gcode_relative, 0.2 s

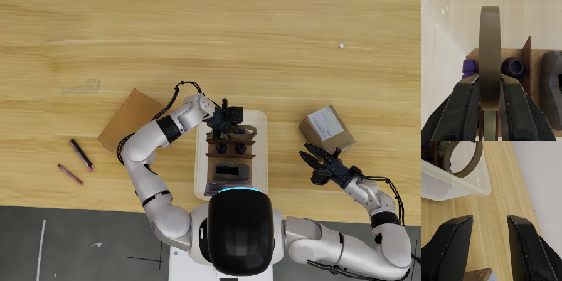R 227 -183 191, 64 74 -22, 52 -20 83, 23. L 298 1 148, -1 -59 -81, -100 0 2, 12. Camera -42 50 1091, 30 2 -95, 3 -100 -1

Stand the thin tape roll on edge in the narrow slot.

T1 G91 G1 X0.0 Y-0.4 Z0.0 A0.2 B0.1 C-0.1 S24.1
T2 G91 G1 X-0.3 Y-0.1 Z1.2 A0.0 B0.0 C0.0 S0.0
